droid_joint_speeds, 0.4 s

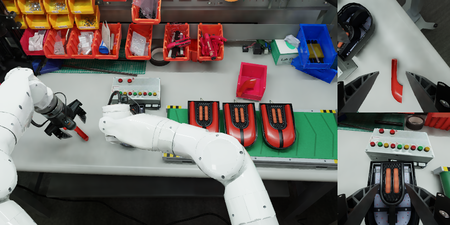R joints 12 -102 -21 -57 159 16 -62, 581 154 52, 58 4 -81, 6 -100 0, 59. L joints -38 -52 66 -59 -35 -45 -59, 538 343 78, 11 -16 -98, -70 68 -19, 61. Camera -9 -12 965, 56 2 -83, -2 -100 -4

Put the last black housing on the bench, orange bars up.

[0.01, 0.01, 0.00, -0.02, 0.00, 0.01, 0.00, 0.06, 0.18, -0.19, -0.01, 0.18, -0.04, 0.02, -0.11, 0.46]
